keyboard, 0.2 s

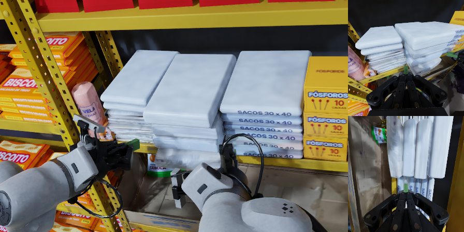R -23 697 698, 8 30 95, 3 -95 30, 0. L -244 680 762, 60 35 72, 77 0 -64, 0. Camera 1056, -13 62 77, 98 21 0

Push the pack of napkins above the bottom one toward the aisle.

R> d1 r1 w5 k1 L> d8 f11 w9
